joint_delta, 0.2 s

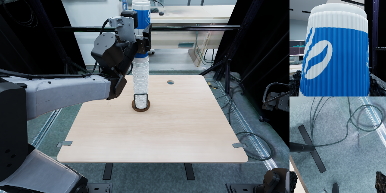R joints -28 69 54 -46 0 -1, 261 -451 151, 42 -23 -88, -48 -88 1, 93. L joints -27 89 58 57 -4 2, 429 103 414, 83 -36 42, -39 -92 -1, 71. Camera -52 85 547, 70 1 -71, 0 -100 -1

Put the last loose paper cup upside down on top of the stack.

R500500500500500500501 L505522465565498484497
